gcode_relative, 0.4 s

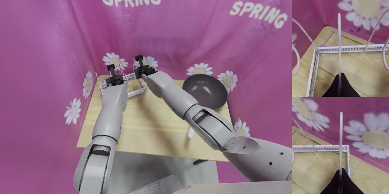R 825 -148 208, 78 7 -62, 8 -100 -2, 3. L 809 35 204, 76 9 -65, 6 -100 -6, 3. Base. Head -20 58. Camera 177 36 946, 50 -18 -85, -34 -94 0

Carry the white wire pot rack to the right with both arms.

T1 G91 G1 X0.8 Y0.7 Z0.4 A-0.2 B0.2 C0.1 S0.0
T2 G91 G1 X-0.7 Y1.9 Z-2.6 A0.0 B0.2 C0.1 S0.0
